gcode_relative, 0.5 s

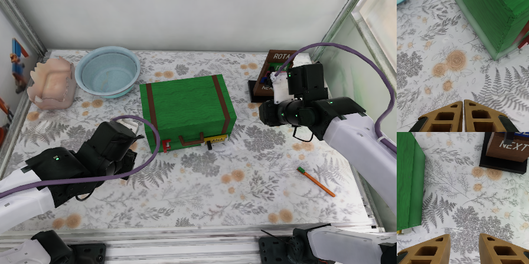R 353 -246 167, 57 9 -82, 17 -99 1, 24. L 246 162 132, 58 -5 -82, -32 -93 -17, 0. Camera -5 1 702, 48 -7 -88, -4 -100 6

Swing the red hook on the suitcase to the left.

T1 G91 G1 X0.0 Y0.0 Z0.0 A0.0 B0.0 C0.0 S23.8
T2 G91 G1 X-9.1 Y-56.2 Z-13.7 A-6.7 B-10.0 C6.4 S0.0
